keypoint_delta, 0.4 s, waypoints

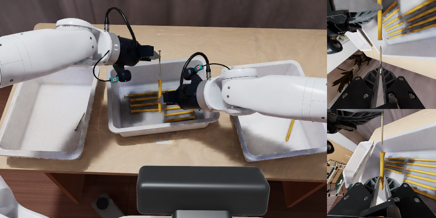R -7 709 453, -70 64 32, 71 58 40, 7. L -18 635 554, 72 59 38, -70 58 42, 3. Camera 835, 0 86 51, 100 0 0

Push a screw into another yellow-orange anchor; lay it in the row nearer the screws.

R500500500504504502495496497 L501505493502496501496501505
